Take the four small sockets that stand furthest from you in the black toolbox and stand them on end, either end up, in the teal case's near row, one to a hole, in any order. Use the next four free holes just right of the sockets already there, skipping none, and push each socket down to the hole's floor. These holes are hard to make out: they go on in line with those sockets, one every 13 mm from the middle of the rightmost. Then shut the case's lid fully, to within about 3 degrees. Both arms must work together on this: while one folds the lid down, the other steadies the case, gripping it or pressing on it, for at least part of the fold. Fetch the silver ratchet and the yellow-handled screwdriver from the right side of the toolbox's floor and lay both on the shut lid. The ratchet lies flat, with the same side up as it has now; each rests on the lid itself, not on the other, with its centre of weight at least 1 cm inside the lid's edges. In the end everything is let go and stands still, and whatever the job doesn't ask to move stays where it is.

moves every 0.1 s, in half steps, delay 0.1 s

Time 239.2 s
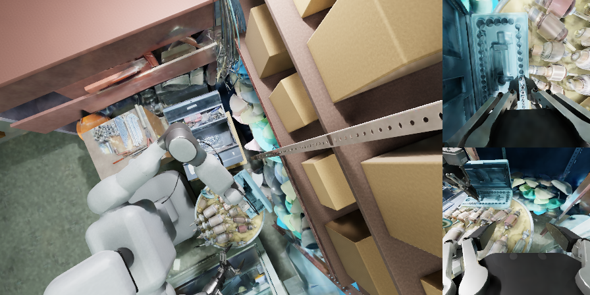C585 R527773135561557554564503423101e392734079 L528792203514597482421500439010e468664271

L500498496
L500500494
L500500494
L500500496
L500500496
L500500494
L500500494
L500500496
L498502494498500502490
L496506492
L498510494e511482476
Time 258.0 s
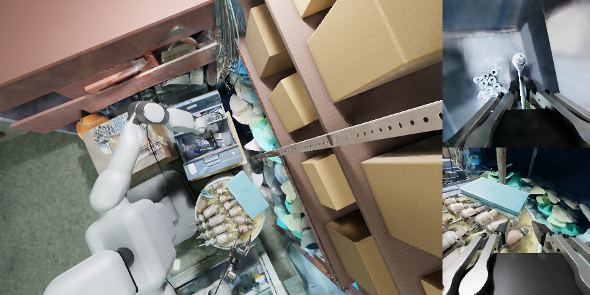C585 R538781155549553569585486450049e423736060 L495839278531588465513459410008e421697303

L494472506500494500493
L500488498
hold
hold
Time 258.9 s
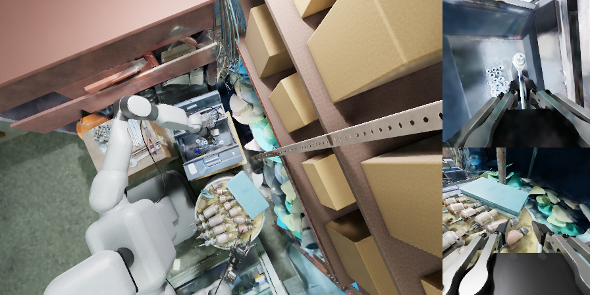C585 R538781155549553569585486450049e423736060 L491826283534589469524460412008e406689306

L498362508500490498493e390456501
L506354496e398468495
L519348489498502494493
L521350485498502494493
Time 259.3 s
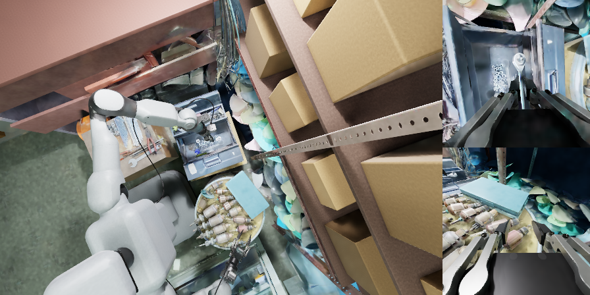C585 R538781155549553569585486450049e423736060 L489802284535589470528460413008e391681306

L542376448500510494493
L562400415502518494493
L573444383500528496493
L582476376502530498493e624466504
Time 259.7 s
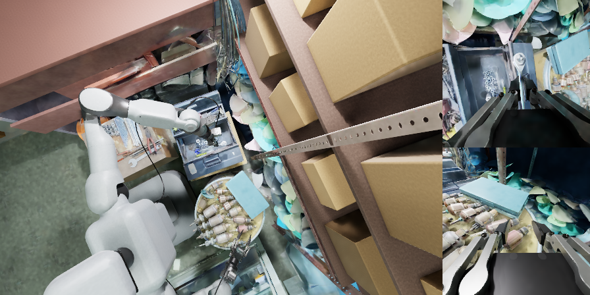C585 R538781155549553569585486450049e423736060 L501779269534588467517459410008e393675306

L580494372502528498493e640470496
L580498378502528498493
L580500378502528498493
L584498376500526498493
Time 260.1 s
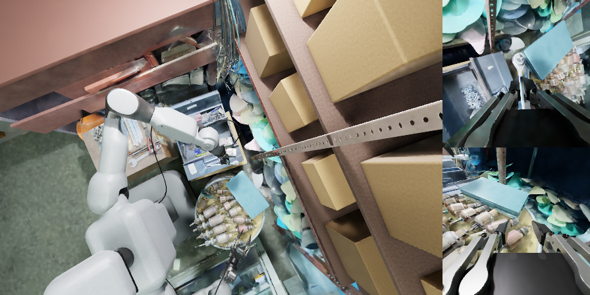C585 R538781155549553569585486450049e423736060 L515778246528588462500460408008e417671304

L584498376500526498493
L584502380502526498493
L569526399500518498493
L556550422500510498493e595512440
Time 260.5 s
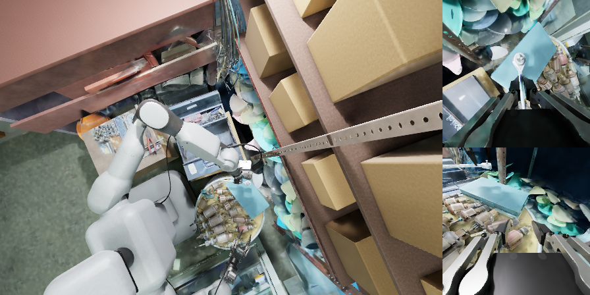C585 R538781155549553569585486450049e423736060 L533779218522588457481461410008e445672293

L536566454e572510449
L525562469
L512544491
L504526498
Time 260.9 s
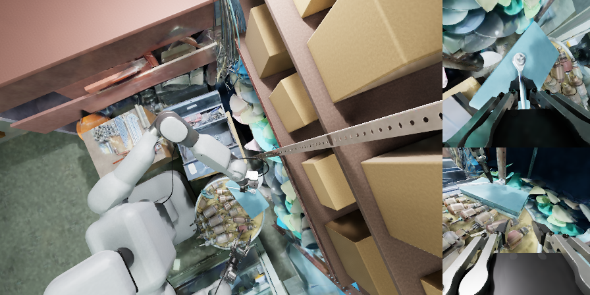C585 R538781155549553569585486450049e423736060 L538790211521588457479461410008e457674285

L504514502e515482483
L502512500e519474479
L500508506
L500508508
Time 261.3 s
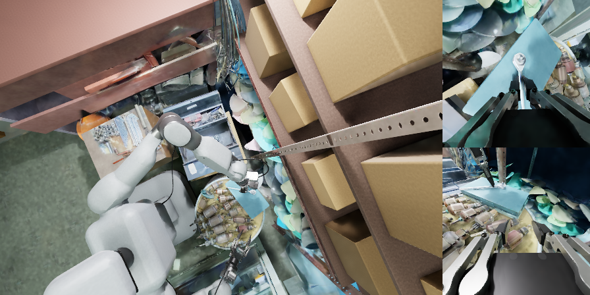C585 R538781155549553569585486450049e423736060 L539791210521588457479461410008e459672283

L500508506
L500508506
L500506506
L500506508
L500508508
L500508506
L500506506
L500506508
L500508508
L500508506
L500506506
L500506508502500500514
L500506508502500500512
L500504508500500500510
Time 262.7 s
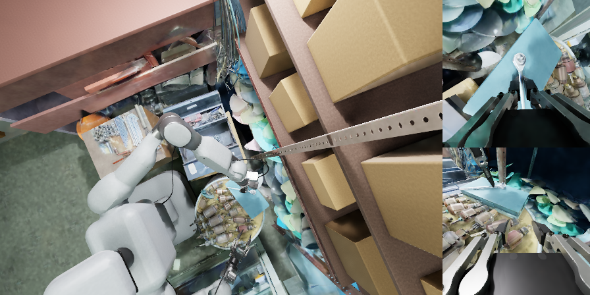C585 R538781155549553569585486450049e423736060 L539791210521588457479461410013e459672282

L500500506e507480488
L489474524e492458500
L482450539
L457438572
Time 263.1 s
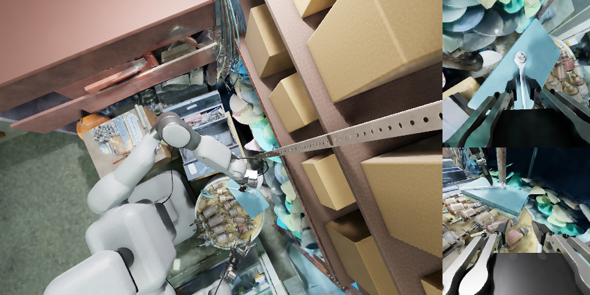C585 R538781155549553569585486450049e423736060 L537786214521588457479461410019e455666285

L431444597500498500500
L405464614502486496500
L389478607500476492500
L368496594499470488508
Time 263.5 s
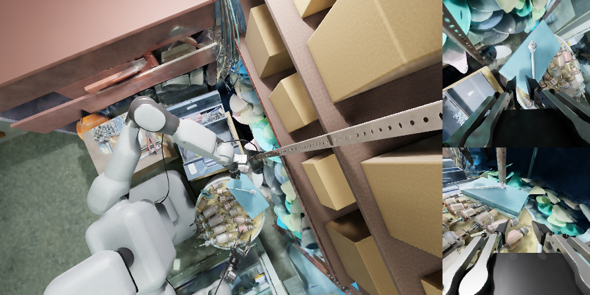C585 R538781155549553569585486450049e423736060 L524778234527587459484462409019e435659295

L364504588499464486508
L356510581497462486509
L362508582497462486506e232600500
L366520578497462488507e224642455
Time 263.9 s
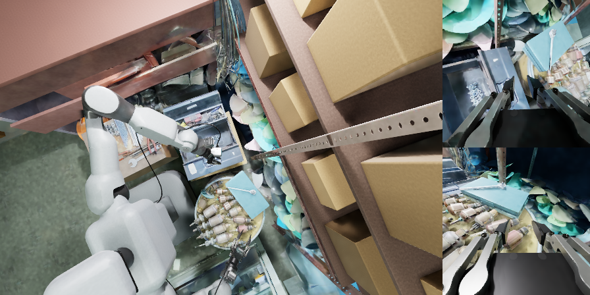C585 R538781155549553569585486450049e423736060 L497779255546584470504464407028e392667303

L372532574494464490500
L393572555492476500500
L416604540492486508500
L441634525495496516496e576446548
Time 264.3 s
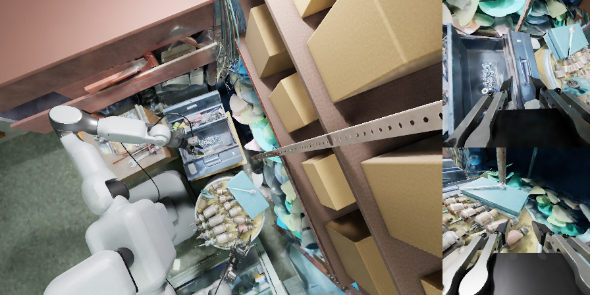C585 R538781155549553569585486450049e423736060 L472792269554581477521461410033e356687294

L457650510495502520500e670416590
L468650501499506516491
L470648501500502510493
L470638493500502508495
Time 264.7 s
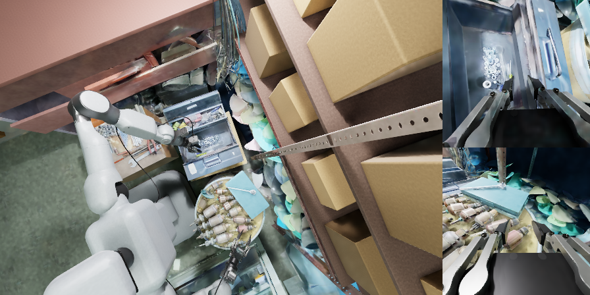C585 R538781155549553569585486450049e423736060 L469819270549584475524460412025e382682304

L472630491e594572508
L483604481e560576499
L489586477
L497546484
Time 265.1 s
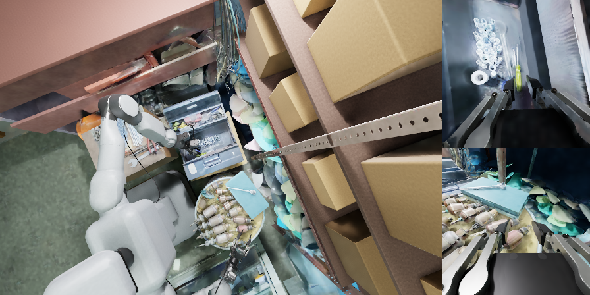C585 R538781155549553569585486450049e423736060 L466840267547585475524461411024e399691307

L494518496
L500502504
hold
hold
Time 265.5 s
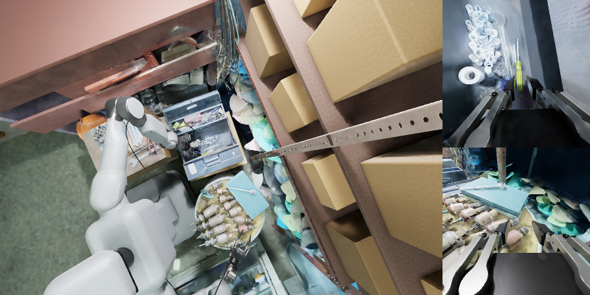C585 R538781155549553569585486450049e423736060 L466842266546585475524461411024e403695306

hold
L506510500
L514518501
L512522499
L510522496
L506520496
